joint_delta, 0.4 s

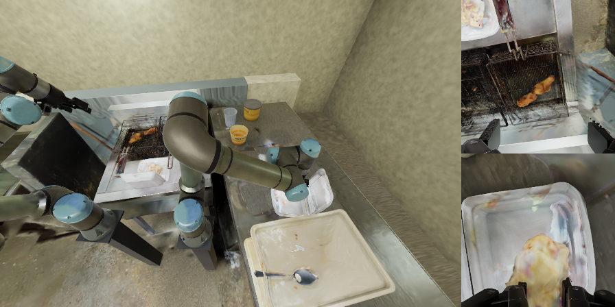R joints 8 -82 114 -123 -90 -72, 204 -713 121, 0 0 -100, 16 99 0, 33. L joints 72 -127 111 -103 -81 -15, 372 311 434, 50 1 -87, -2 100 0, 87. Camera -270 -431 898, 67 4 -74, 6 -100 0

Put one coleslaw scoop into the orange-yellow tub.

R526513479511500512467
